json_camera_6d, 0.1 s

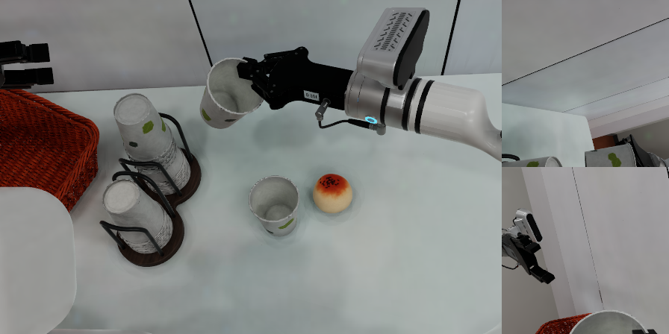R -5 -121 695, -87 -26 41, 46 -71 52, 3. L -244 -117 654, 95 -12 30, 27 -22 -94, 62. Camera 806, -15 -48 -87
{"right": {"position": [-0.005, -0.121, 0.695], "rotation": [-0.160, -0.649, -0.744, 0.463, -0.715, 0.524], "gripper": 0.003}, "left": {"position": [-0.244, -0.117, 0.654], "rotation": [-0.178, -0.968, 0.175, 0.266, -0.219, -0.939], "gripper": 0.062}}

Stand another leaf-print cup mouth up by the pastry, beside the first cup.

{"right": {"position": [0.011, -0.112, 0.718], "rotation": [-0.270, -0.668, -0.693, 0.473, -0.719, 0.509], "gripper": 0.000}, "left": {"position": [-0.244, -0.115, 0.656], "rotation": [-0.083, -0.987, -0.137, 0.310, 0.105, -0.945], "gripper": 0.062}}
